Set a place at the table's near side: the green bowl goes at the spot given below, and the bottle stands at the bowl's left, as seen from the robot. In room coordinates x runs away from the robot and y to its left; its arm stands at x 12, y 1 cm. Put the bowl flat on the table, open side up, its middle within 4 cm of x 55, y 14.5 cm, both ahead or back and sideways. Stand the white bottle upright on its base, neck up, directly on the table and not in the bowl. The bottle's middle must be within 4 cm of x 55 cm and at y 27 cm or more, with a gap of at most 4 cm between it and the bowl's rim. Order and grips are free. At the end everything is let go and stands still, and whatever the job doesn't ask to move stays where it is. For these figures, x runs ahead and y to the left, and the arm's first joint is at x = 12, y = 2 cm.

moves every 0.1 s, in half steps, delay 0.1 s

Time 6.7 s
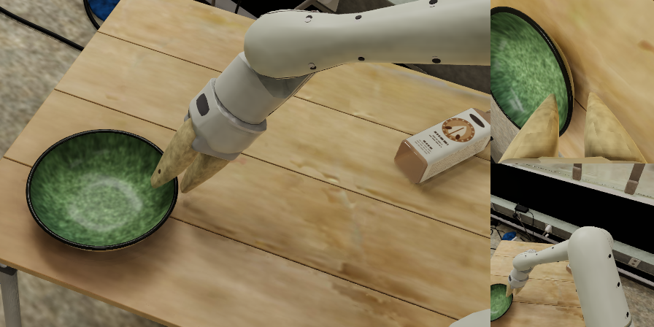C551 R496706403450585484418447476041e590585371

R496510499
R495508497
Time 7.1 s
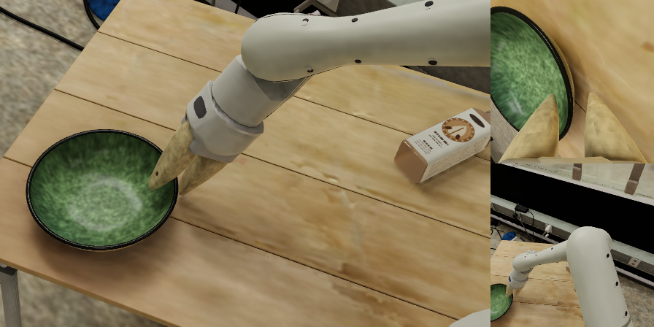C551 R495707403450585484418447476041e589585372

R500504500499500498460
R499502498502500499473
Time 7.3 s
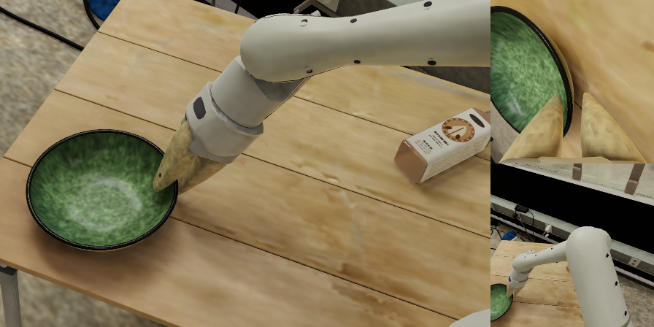C551 R495708403450585484418448476018e589585372

R500500500502500499492
R500500500500500500492
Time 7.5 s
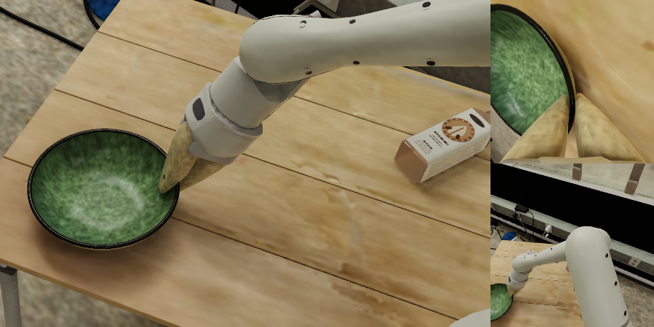C551 R495708403451585484418448476009e589585372

R500500500500500500492
hold
